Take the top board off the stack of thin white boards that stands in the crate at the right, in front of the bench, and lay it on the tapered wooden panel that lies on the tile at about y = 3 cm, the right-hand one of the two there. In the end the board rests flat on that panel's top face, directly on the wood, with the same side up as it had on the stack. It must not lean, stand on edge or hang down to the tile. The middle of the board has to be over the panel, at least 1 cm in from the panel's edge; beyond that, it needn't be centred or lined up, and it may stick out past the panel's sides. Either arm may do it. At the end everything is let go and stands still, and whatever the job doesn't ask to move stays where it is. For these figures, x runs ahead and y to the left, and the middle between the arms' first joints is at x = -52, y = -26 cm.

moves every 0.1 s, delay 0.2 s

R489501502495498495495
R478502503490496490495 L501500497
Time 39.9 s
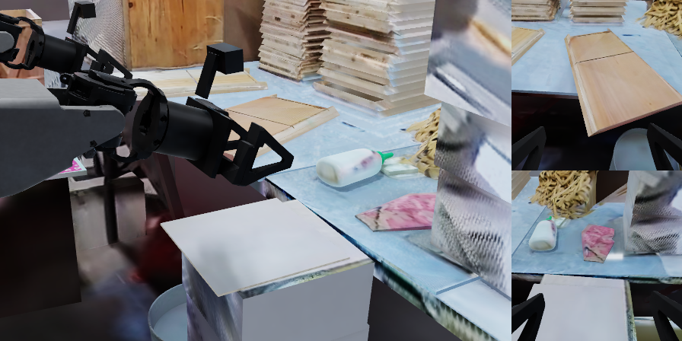C522 R505565426580536548552500414089e365555347 L439568532579538549553499415089e307556444

R462508504484493484488 L501500498
R454512503479492480491
R452517503477491479486
R454520503478490479491 L501500498
R458524503478490479486
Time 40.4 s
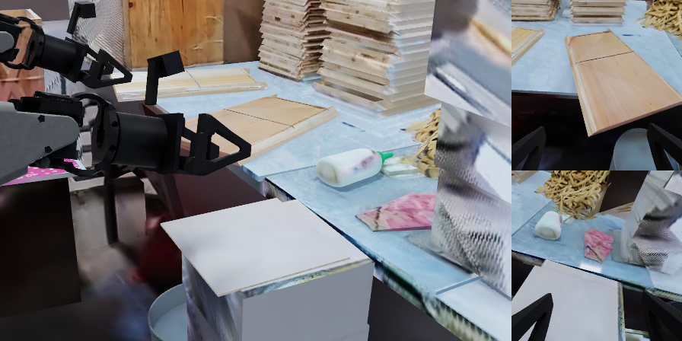C522 R489567429585523547553461424071e360549335 L439568532579538549553499415089e307556444

R461526503478491479491
R465527503478491479487
R468528503478491479492e519492472
R473528502478491479500e524495474
R478528501477490479500
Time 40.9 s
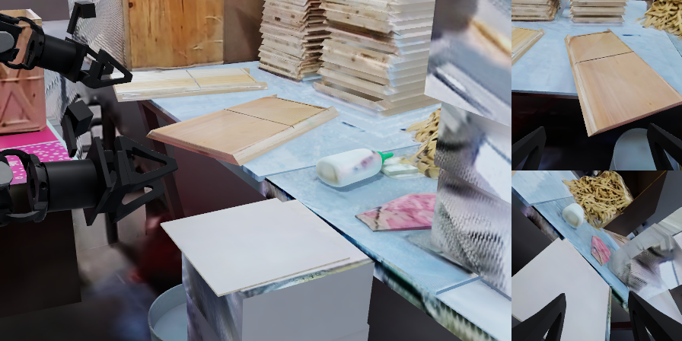C522 R471578431584509553537419454048e361542321 L439568532579538549553499415089e307556444

R485524500478491478500
R489522500478492477500
R493518500482493481500
R497514499486494485500e526501489
R501506498492496492500e519500491
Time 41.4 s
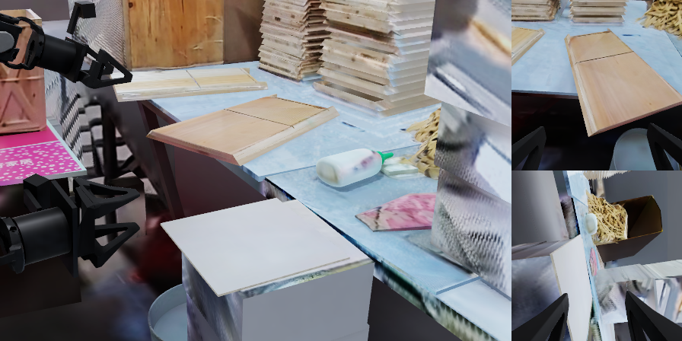C522 R462591433577501563507401493048e371541314 L439568532579538549553499415089e307556444

R502501499497498497500
hold
hold
hold
hold
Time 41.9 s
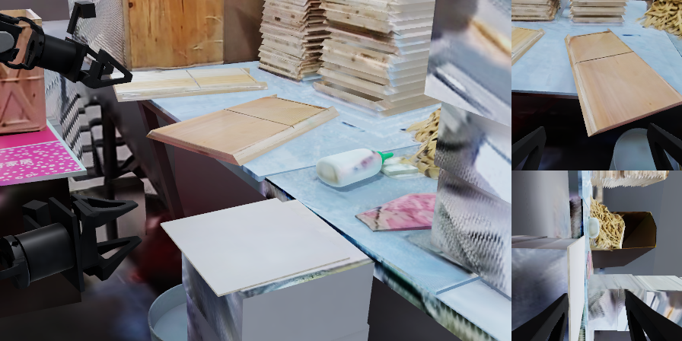C522 R463592432576500565500400500048e376542312 L439568532579538549553499415089e307556444

hold
R504507501500501499500
R509515502500502499500
R518519507500504500500
R525514514501505499500
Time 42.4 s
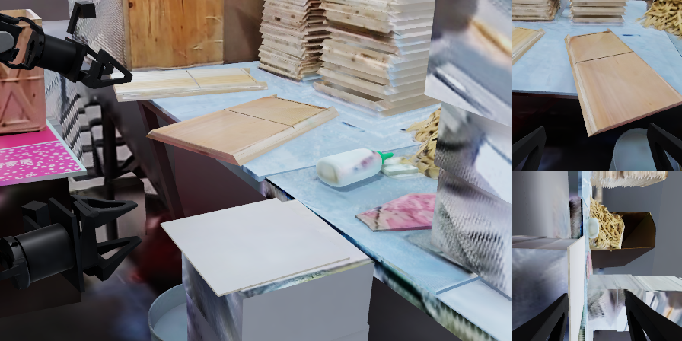C522 R463595432576500564500400501048e376543314 L439568532579538549553499415089e307556444

R524507516501504499489
R522502515501502499489
R517500511500501500489
R512502508500500500495
R507502504500500500495
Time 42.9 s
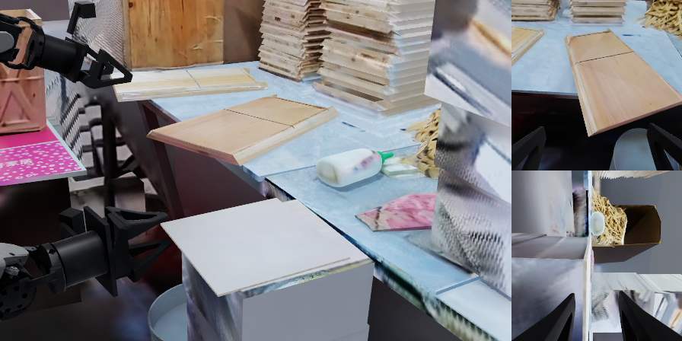C522 R473598439579498561498400500035e379550323 L439568532579538549553499415089e307556444

R505502502
R502501501500500501469
R501501501500500501470
R500501500500500500485
hold
